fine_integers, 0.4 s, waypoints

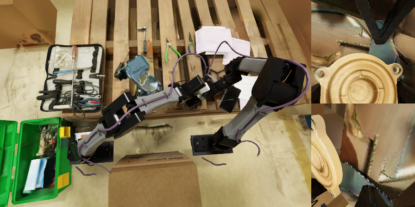R 261 -307 15, -24 61 -76, 27 -71 -66, 0. L 261 -236 33, 21 -55 -81, -94 -35 0, 69. Camera 48 11 722, 24 -5 -97, -6 -100 4
26073,-30672,1515,-23933,-4438,1730,0,26078,-23620,3312,22122,-15304,7274,6936

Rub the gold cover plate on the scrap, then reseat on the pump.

26056,-31036,541,-24239,-4686,1814,0,26491,-24322,2519,22677,-14934,7325,5534
